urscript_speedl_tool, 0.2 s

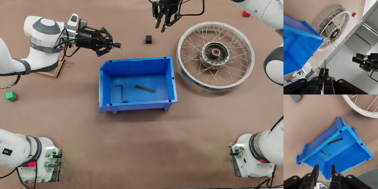R 73 729 564, -28 88 -39, 79 -2 -61, 26. L -113 763 500, 94 35 -1, 27 -69 67, 2. Camera 1065, -1 94 33, 100 1 0

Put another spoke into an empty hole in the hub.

speedl(in_tool([-0.003, -0.003, 0.000, 0.00, -0.03, 0.01]), a=5) # right
rq_move(178) # right
speedl(in_tool([-0.047, 0.069, 0.204, -0.28, -0.50, -1.26]), a=5) # left
rq_move(255) # left
